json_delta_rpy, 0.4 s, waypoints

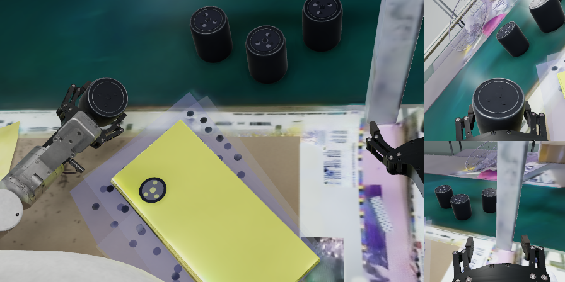R 363 -328 183, 94 25 -24, 27 -96 2, 71. L 471 134 93, 89 -38 -26, -46 -66 -60, 70. Camera -19 -197 832, 48 16 -86, 6 -99 -15

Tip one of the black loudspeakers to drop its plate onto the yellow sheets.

{"left": {"position": {"x": 61.3, "y": 13.1, "z": -1.8}, "rotation": {"roll": -9.8, "pitch": 4.2, "yaw": 5.1}, "grip": 0.41}}
